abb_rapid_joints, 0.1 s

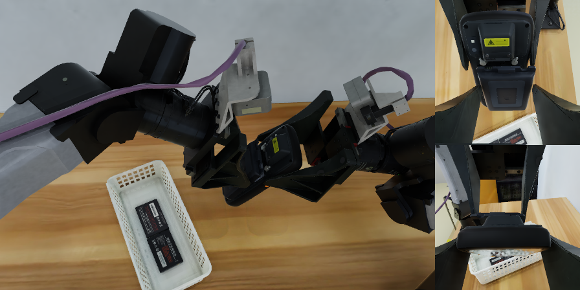R joints 33 70 29 64 -53 23, 190 -37 290, 3 97 23, 100 -1 -8, 75. L joints -44 81 83 -44 42 25, 183 6 293, -7 -87 -49, -100 4 8, 59. Camera -64 74 723, 54 -7 -84, -7 -100 3
T_ROB_R: MoveAbsJ [32.7,70.0,28.8,63.8,-53.4,23.2], vmax, fine, tool0;
T_ROB_R: g_MoveTo 74.8;
T_ROB_L: MoveAbsJ [-44.3,80.9,83.3,-43.9,42.3,25.5], vmax, fine, tool0;
T_ROB_L: g_MoveTo 59.3;

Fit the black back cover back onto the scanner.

T_ROB_R: g_MoveTo 33.9;
T_ROB_L: MoveAbsJ [-44.3,82.3,83.3,-43.8,41.0,26.6], vmax, fine, tool0;
T_ROB_L: g_MoveTo 18.4;
